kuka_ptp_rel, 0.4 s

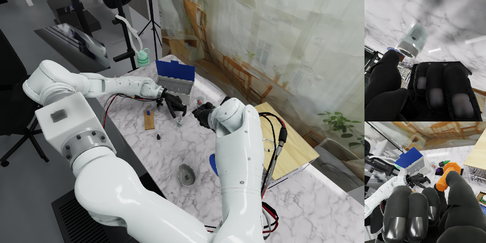R joints -6 -22 12 -114 -144 -18 -64, 439 -125 373, 78 13 -61, 48 -76 44, 14, tips 7 -129 190, 20 -144 183, 11 -119 114, 15 -111 103, 21 -115 96. L joints 60 -52 -41 -56 27 -46 -3, 463 147 68, -35 -72 -60, 92 -37 -8, 37, tips -33 132 202, -25 169 202, -11 118 119, -7 114 105, 2 117 92. Camera 42 -428 964, 37 47 -80, 79 -61 0

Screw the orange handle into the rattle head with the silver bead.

R: PTP_REL {A1 2.33, A2 -1.16, A3 -0.59, A4 4.15, A5 -6.77, A6 15.16, A7 -10.43}
R: GRIP(0.0)
L: PTP_REL {A1 -0.24, A2 0.16, A3 0.63, A4 0.00, A5 -0.25, A6 0.10, A7 0.30}
L: GRIP(39.2)
